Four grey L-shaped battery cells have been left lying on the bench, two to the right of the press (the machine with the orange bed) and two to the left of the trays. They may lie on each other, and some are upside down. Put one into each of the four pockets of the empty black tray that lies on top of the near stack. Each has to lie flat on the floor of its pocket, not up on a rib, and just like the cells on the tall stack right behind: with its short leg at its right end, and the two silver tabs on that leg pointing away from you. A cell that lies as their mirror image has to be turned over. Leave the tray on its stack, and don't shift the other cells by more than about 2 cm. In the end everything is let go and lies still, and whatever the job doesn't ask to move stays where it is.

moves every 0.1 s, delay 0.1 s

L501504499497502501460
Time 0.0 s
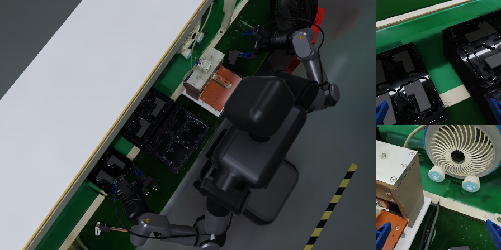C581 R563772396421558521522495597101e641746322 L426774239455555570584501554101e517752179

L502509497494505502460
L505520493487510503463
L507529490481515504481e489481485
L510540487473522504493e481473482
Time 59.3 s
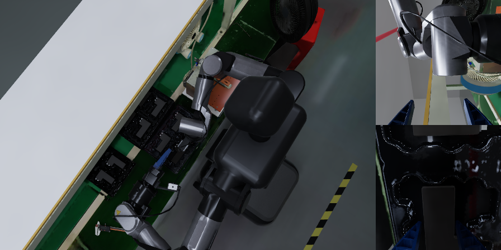C581 R506816289500600500419500559036e526719345 L480739264555500583499600500049e490713169

R504471509494500504500
R510463518489500508500
R513465524487500509500
R514469522487500508500
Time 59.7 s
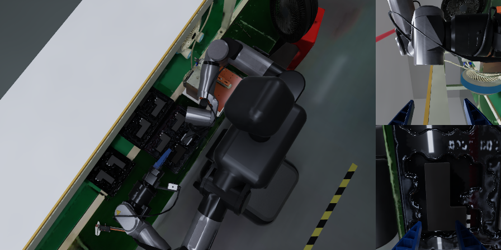C581 R508805294493599490419500559036e532713357 L480739264555500583499600500049e490713169

R512479517491501505514
R507486511494500504514
R503493504497500502508
R500498501
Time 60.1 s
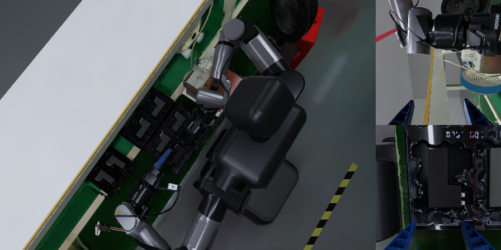C581 R513797300486597479419501559049e544708371 L480739264555500583499600500049e490713169

hold
hold
hold
hold
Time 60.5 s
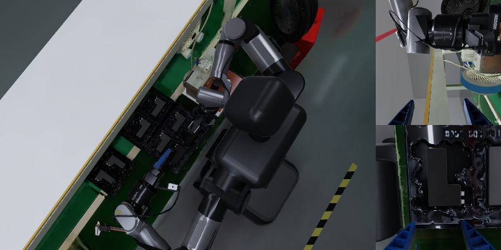C581 R513797300486597478419501559049e545708372 L480739264555500583499600500049e490713169

hold
hold
hold
hold
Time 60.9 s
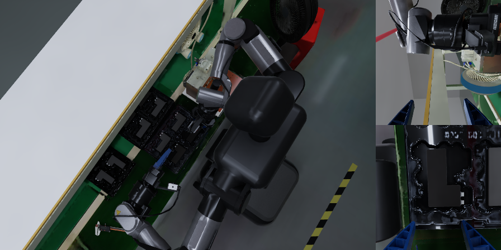C581 R512797300486597478420501559049e545708372 L480739264555500583499600500049e490713169

hold
hold
hold
hold
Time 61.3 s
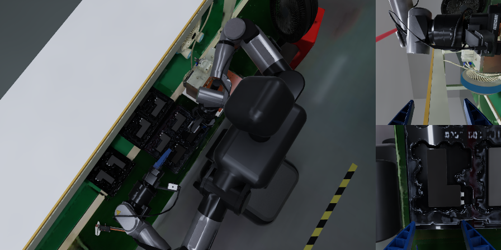C581 R512797300486597478420501559049e545708372 L480739264555500583499600500049e490713169

done
